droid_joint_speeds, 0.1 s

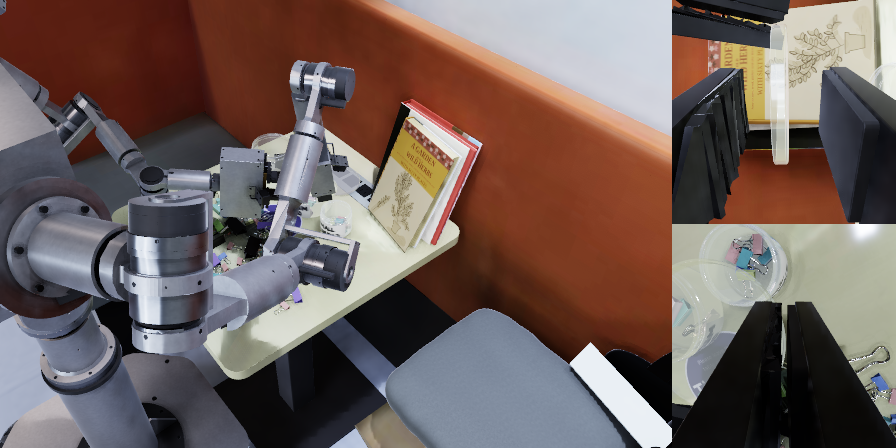R joints 157 -101 -84 -70 5 117 61, 455 -101 156, 20 8 -98, -51 -84 -17, 3. L joints 51 94 -18 -75 56 52 -14, 439 -51 146, 79 -59 -13, -12 6 -99, 31. Camera -107 -822 939, 46 56 -69, 77 -64 -1

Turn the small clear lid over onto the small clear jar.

[0.00, 0.00, 0.00, 0.00, 0.00, 0.00, 0.00, 1.00, 0.00, 0.01, 0.00, 0.00, -0.02, 0.00, 0.03, 1.00]
